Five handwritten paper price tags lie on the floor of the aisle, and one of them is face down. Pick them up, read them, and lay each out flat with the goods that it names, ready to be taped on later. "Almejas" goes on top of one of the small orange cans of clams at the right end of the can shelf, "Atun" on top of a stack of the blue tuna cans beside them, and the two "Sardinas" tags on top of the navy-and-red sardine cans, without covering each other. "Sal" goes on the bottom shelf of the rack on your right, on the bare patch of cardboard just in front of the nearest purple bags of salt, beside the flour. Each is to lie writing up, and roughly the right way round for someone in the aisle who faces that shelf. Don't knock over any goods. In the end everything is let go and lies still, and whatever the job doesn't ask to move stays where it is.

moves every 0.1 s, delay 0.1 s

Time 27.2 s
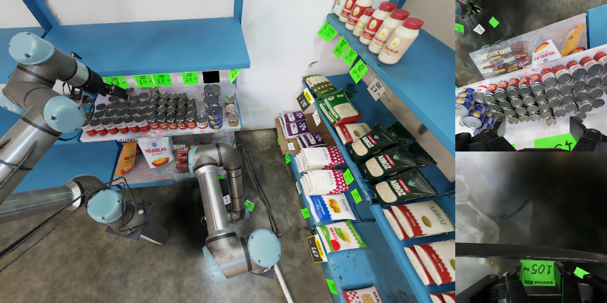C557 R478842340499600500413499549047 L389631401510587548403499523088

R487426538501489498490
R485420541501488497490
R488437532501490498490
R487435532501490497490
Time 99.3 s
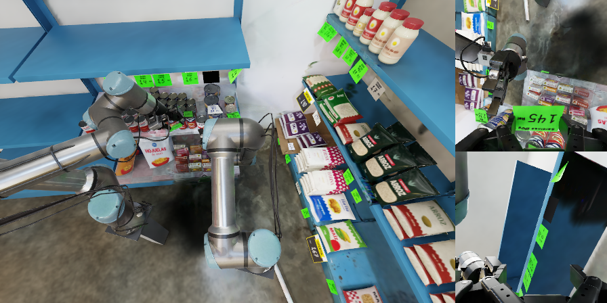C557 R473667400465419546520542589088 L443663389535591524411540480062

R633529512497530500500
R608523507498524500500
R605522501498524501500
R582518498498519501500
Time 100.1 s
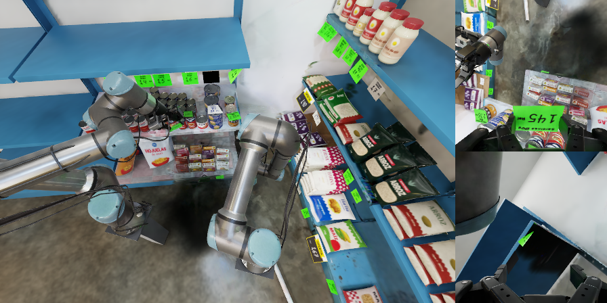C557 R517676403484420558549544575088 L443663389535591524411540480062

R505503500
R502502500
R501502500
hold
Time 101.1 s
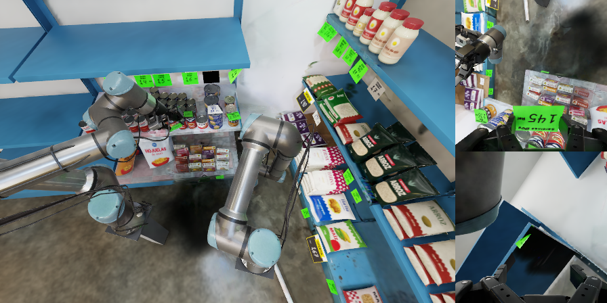C557 R519677403485420559550545574088 L443663389535591524411540480062

L492533560515501511490
L482551591522501519490
L468565613527500526490
L470554593522500522490
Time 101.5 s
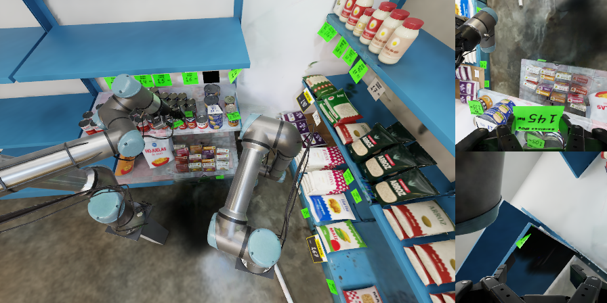C557 R519677403485420559550545574088 L442670401528590533407535484062

L458558594522499526490
L450557587521499528490
L445555580519499528490
L450545564516499524490
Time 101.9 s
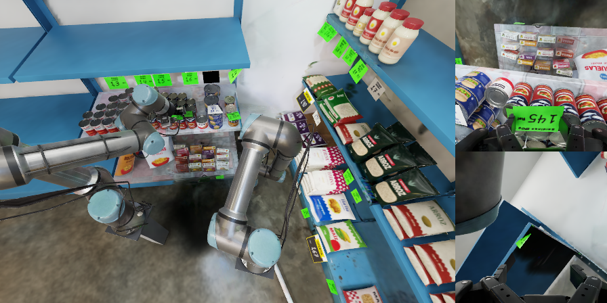C557 R519677403485420559550545574088 L433684425509586550402517489062

L463531543511499517490
L476518525506499511490
L487509513503500506490
L493505506501500503490
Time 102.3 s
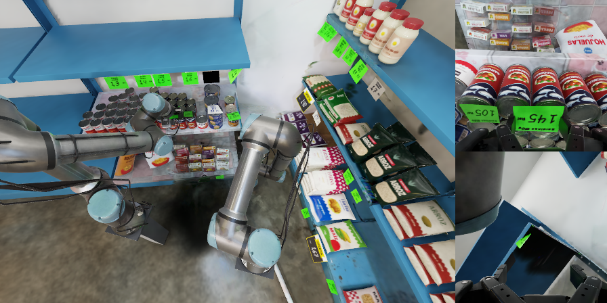C557 R519677403485420559550545574088 L423693437495581559401502489062

L497502503
L498501501
hold
hold
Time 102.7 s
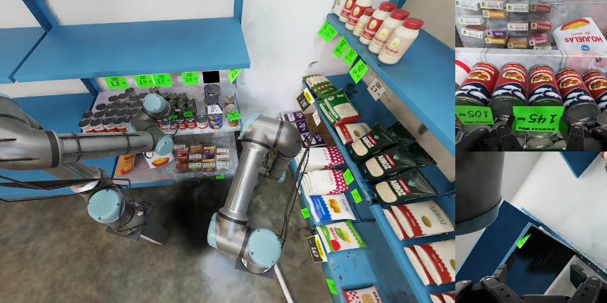C557 R519677403485420559550545574088 L422694438494580560401500489062

L500500500500500500514
L501500500500500500514
L501499499500500500514
L501498499500500500514
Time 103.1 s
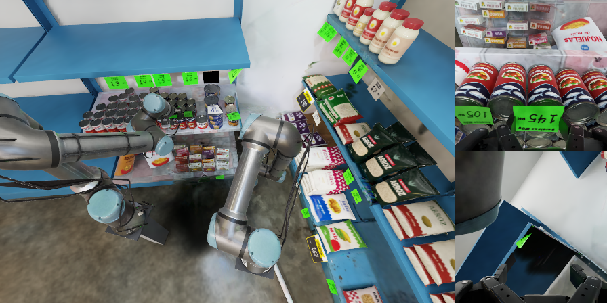C557 R519677403485420559550545574088 L422694438493580560401500489063

L502485489500500500514
L503472479
L504455467501500500512
L505442457501500500512
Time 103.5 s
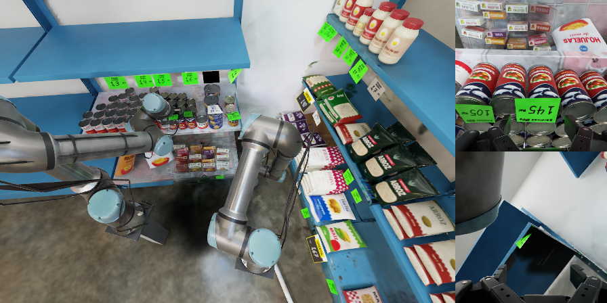C557 R519677403485420559550545574088 L422691436493580559401500489076

L504452464501500499512
L503464474500500499511
L502479485500500499507
L501489492
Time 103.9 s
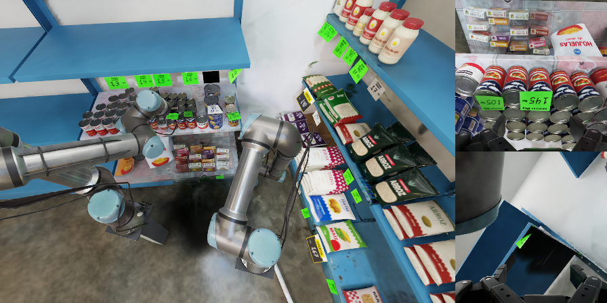C557 R519677403485420559550545574088 L423680428493580560401500489088

L501494497
L501497498
L501498500
hold
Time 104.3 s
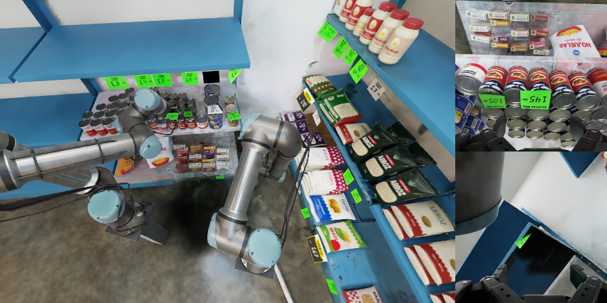C557 R519677403485420559550545574088 L423678426494580560401500489088

hold
hold
hold
hold
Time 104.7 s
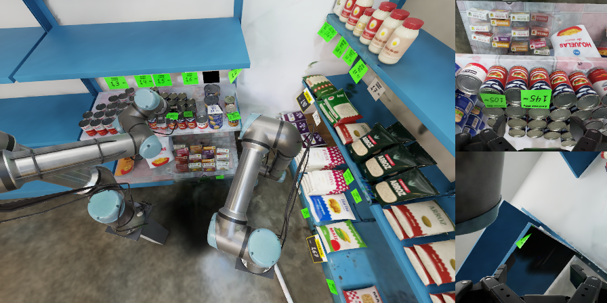C557 R519677403485420559550545574088 L423678426494580560401500489088

hold
hold
hold
hold
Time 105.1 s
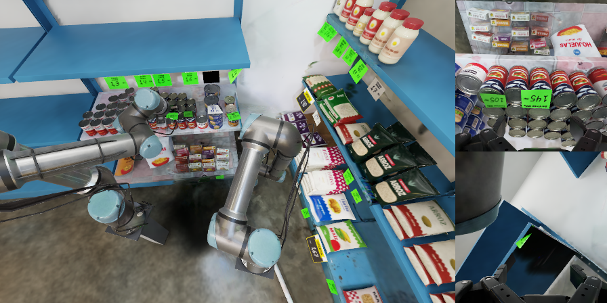C557 R519677403485420559550545574088 L423678427494580560401500489088

hold
hold
hold
hold
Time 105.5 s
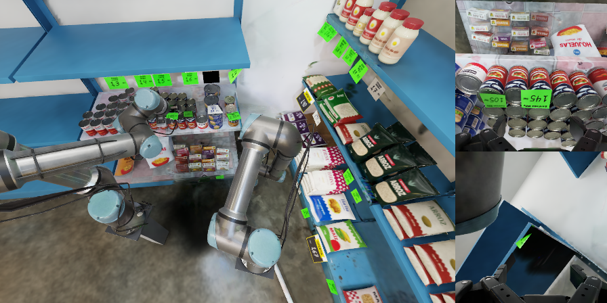C557 R519677403485420559550545574088 L423678427494580560401500489088

done
